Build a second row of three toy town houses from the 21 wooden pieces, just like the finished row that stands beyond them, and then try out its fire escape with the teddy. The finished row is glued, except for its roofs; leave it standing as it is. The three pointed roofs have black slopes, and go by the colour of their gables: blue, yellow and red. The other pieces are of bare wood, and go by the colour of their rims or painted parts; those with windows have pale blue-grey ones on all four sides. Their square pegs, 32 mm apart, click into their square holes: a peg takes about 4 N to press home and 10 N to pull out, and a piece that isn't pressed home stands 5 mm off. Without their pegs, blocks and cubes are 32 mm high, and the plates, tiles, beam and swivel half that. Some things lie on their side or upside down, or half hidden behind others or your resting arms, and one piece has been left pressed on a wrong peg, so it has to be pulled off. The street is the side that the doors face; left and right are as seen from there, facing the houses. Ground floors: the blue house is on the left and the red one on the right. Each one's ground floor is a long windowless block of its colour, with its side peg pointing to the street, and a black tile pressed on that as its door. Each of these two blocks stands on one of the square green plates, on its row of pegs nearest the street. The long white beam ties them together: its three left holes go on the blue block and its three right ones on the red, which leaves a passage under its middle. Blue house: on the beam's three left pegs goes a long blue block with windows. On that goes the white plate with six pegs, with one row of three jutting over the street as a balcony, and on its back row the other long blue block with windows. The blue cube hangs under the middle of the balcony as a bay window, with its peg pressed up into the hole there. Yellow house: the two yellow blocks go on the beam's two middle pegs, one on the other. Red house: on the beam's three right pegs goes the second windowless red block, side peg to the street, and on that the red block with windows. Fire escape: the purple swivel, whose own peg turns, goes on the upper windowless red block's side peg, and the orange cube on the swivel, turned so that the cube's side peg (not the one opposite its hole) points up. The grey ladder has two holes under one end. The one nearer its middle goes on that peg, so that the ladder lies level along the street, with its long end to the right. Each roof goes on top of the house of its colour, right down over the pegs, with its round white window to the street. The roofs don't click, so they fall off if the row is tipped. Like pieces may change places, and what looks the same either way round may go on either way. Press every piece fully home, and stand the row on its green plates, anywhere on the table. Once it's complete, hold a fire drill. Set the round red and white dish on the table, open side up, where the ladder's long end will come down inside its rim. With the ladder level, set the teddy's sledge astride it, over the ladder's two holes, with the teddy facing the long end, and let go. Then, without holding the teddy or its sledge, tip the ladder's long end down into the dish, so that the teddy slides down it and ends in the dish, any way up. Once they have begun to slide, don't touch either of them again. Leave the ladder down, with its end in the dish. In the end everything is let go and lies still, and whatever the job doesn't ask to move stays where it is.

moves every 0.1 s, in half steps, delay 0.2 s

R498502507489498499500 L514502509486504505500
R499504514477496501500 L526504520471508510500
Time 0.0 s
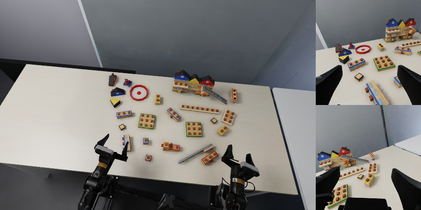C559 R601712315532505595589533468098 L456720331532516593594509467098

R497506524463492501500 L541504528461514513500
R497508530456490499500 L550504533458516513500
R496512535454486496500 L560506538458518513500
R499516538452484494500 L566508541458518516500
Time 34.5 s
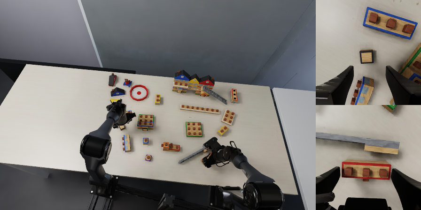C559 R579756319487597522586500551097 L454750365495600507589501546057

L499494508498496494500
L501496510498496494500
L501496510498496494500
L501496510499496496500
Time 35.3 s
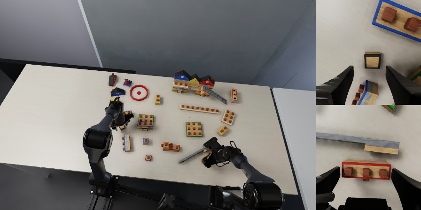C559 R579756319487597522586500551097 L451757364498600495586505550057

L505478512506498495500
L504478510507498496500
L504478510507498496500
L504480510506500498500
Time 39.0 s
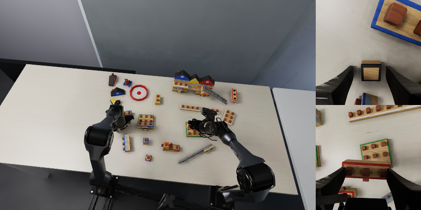C559 R559736357484589542592529474077 L452764365499600500586501551057

R468478555502528517490
R462478560502530520490
R470478548503524516490
R468478552503526519490
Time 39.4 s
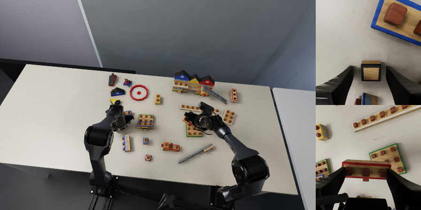C559 R554735364483588544585536461077 L452764365499600500586501551057

R465476557503528519490
R470478551503524516490
R472478546503522516490
R475478544505520514490
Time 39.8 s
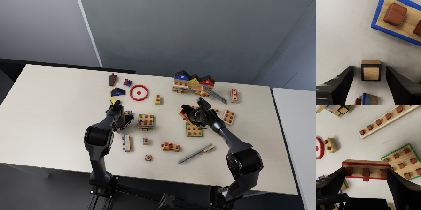C559 R547733373482587547571544446077 L452764365499600500586501551057

R475478544505520514490
R478478538503518513490
R482478534505514512490
R485480529505510509490
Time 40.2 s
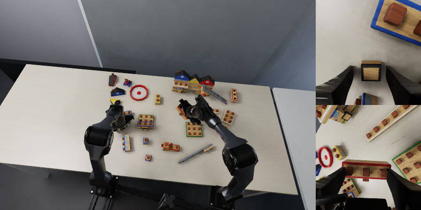C559 R543733379481585548561549438077 L452764365499600500586501551057

R487482525505508506490
R487480525505508506490
R489480523505508506490
R489480523505508506490
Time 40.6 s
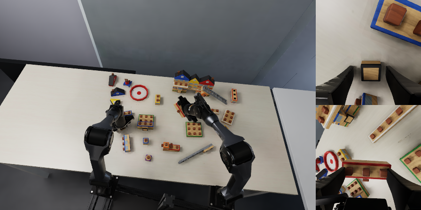C559 R541733382480585549555551434077 L452764365499600500586501551057

R492480521505506506490
R493480517505502503490
R498480513
R498482510
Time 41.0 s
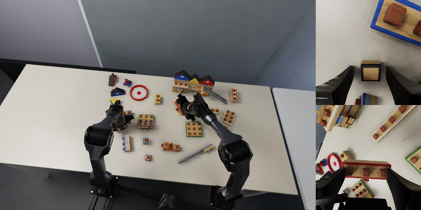C559 R539732384480584550551553432077 L452764365499600500586501551057

R499482508
R499482508
R499482508
R500486506
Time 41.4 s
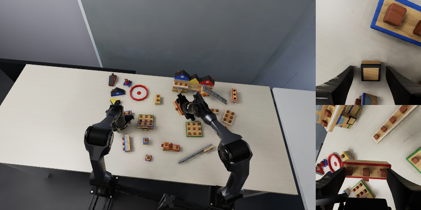C559 R539732384480584550551553432077 L452764365499600500586501551057

R501488504
R500492503
R501492501
R501494501
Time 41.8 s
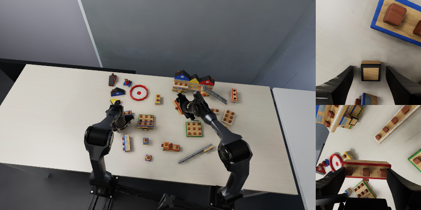C559 R539731385479583551550554433077 L452764365499600500586501551057

R501496501
R501496501
R503496500
hold
L500498500500500500465
L500498500500500500465
L499498499500500500479
